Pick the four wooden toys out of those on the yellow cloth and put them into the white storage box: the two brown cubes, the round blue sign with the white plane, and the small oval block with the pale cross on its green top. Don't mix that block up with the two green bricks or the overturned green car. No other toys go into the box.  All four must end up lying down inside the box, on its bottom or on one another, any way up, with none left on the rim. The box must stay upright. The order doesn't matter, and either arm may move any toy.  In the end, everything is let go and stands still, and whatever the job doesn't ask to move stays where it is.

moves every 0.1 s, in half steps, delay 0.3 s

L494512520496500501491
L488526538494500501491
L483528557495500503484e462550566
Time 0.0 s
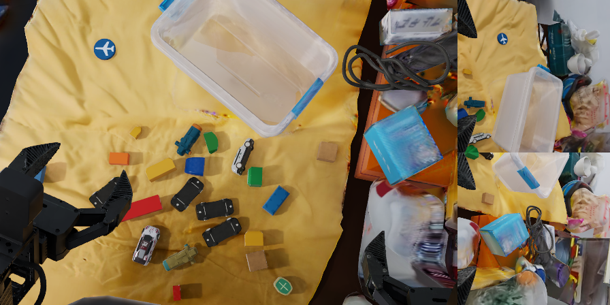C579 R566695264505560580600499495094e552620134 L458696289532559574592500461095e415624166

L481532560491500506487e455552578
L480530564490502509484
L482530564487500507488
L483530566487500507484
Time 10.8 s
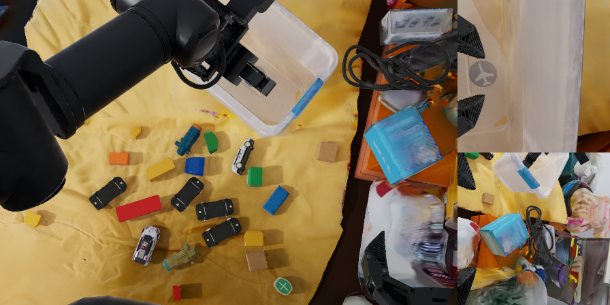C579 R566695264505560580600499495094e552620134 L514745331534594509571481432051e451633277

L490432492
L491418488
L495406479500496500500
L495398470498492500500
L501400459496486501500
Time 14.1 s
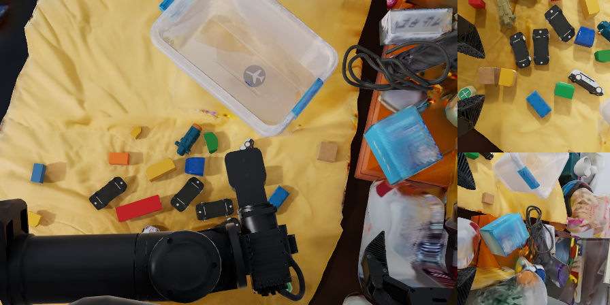C579 R566695264505560580600499495094e552620134 L513730253502600501598498519051e428653244

L501512496
L500512498
L499514496
L501514496
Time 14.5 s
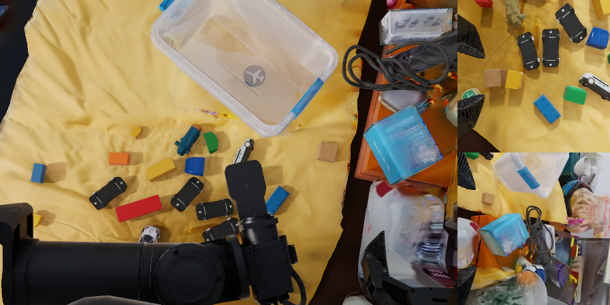C579 R566695264505560580600499495094e552620134 L513733250501600500598499520051e429653244

L501512494e508496515
L501506496e506496515
L501500504
L499500504
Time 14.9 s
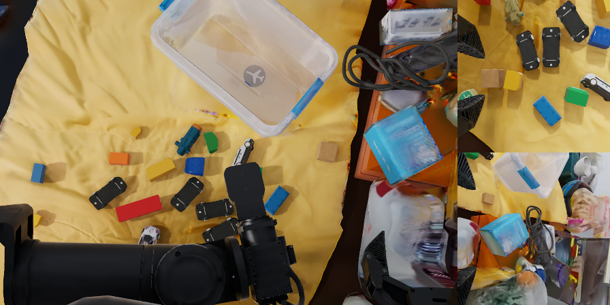C579 R566695264505560580600499495094e552620134 L513736249501600500598499521051e429653244

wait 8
L502512501500498500500
L503524503
L504526501500498500500
L503524495
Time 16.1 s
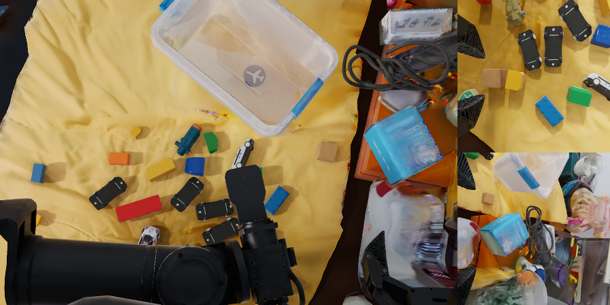C579 R566695264505560580600499495094e552620134 L513737249501600500598499521051e430653245

L503518493498498500500
L502516491e508498508
L504514493e509498512
L504512499
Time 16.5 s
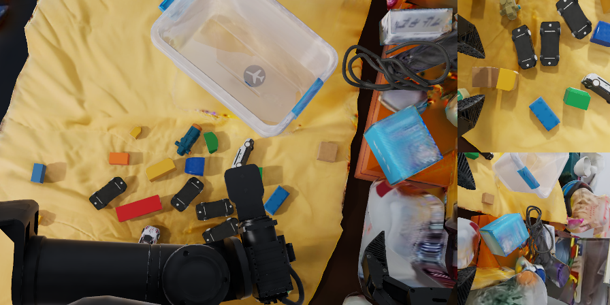C579 R566695264505560580600499495094e552620134 L513742250500600501597499522051e431653245

L504512499
L503510497
L503506497500500500460
L505504495500502500460
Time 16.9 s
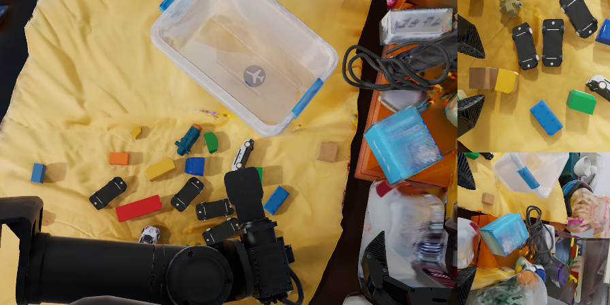C579 R566695264505560580600499495094e552620134 L513745250500600500597500523051e432653246

L505502495500502498460
L503500495500500498473e502496510
L501500496498500500472e502496510
L501498498498502500472
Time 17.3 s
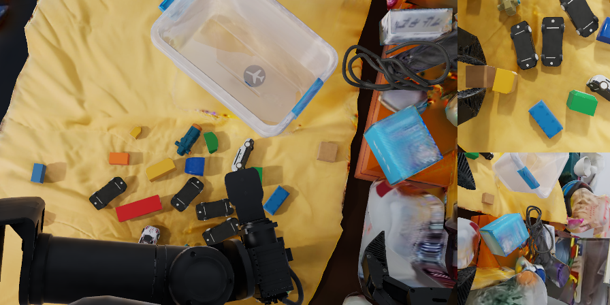C579 R566695264505560580600499495094e552620134 L513746250500600501597500523029e433653246

hold
hold
hold
L501476504
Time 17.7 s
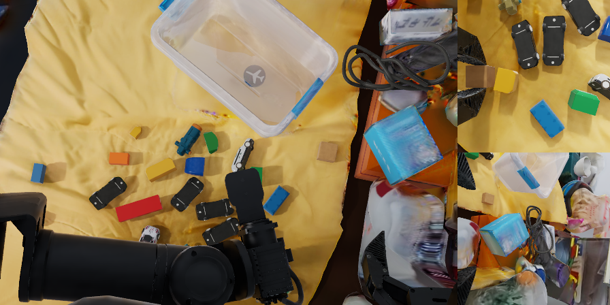C579 R566695264505560580600499495094e552620134 L513746249500600500597500523029e433652248

L500454510
L501432529503502497490
L498420544503506497490
L499412564505512497490
L498410579507518496490
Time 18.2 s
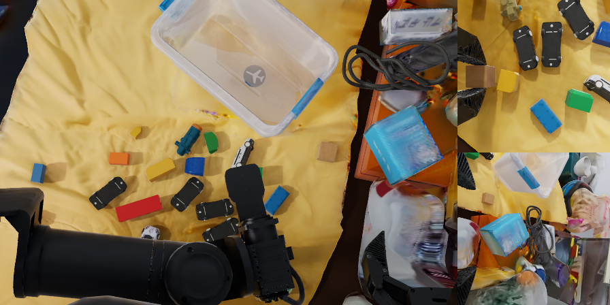C579 R566695264505560580600499495094e552620134 L513740250500600500598500522029e431651250

L496414587509522496490
L495420592512524497490e479444579
L492422596512526497490e480434583
L491424603514528497490
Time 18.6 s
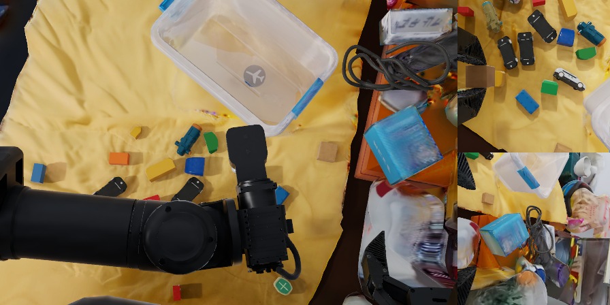C579 R566695264505560580600499495094e552620134 L511723262501600502599499511029e426645259

L490428605514530497490
L492432605513530495490
L491448594512524497490e486428555
L492462580510518498490e493434547
